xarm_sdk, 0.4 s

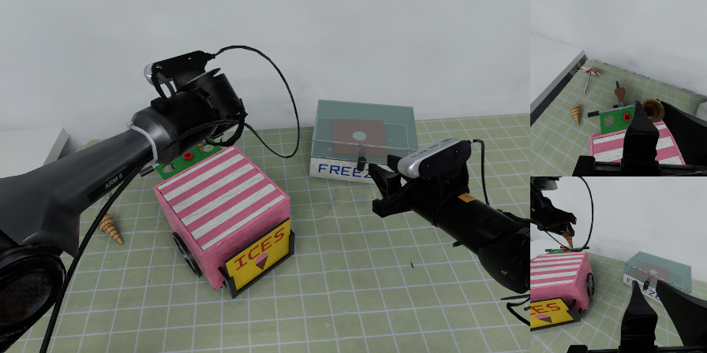R 392 -165 192, 85 45 -26, 47 -88 0, 33. L 489 148 219, 68 31 -67, 40 -91 -1, 31. Camera 17 9 606, 66 3 -75, 0 -100 -5
right.set_servo_cartesian([391.6, -164.9, 191.6, -179.4, -74.9, 27.2])
right.set_gripper_position(284)
left.set_servo_cartesian([489.0, 148.3, 219.0, -179.2, -48.0, 23.3])
left.set_gripper_position(264)

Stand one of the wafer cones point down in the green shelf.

right.set_servo_cartesian([391.8, -164.9, 192.0, -179.7, -74.9, 27.5])
right.set_gripper_position(287)
left.set_servo_cartesian([497.2, 141.3, 219.9, -178.8, -50.1, 21.7])
left.set_gripper_position(230)
